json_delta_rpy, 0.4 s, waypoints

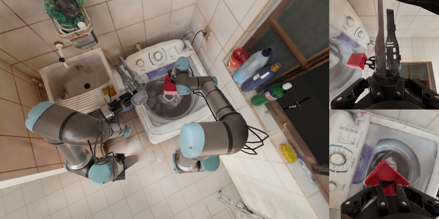R 557 -168 -19, 11 5 -99, -79 -61 -12, 36. L 418 82 156, 49 -87 -1, 0 0 100, 65. Camera 102 -8 993, 24 -7 -97, -10 -99 5

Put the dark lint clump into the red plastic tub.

{"right": {"position": {"x": 9.3, "y": 6.2, "z": -74.6}, "rotation": {"roll": 0.0, "pitch": 0.0, "yaw": 0.4}, "grip": 0.06}, "left": {"position": {"x": 0.0, "y": 0.0, "z": 0.1}, "grip": 0.27}}
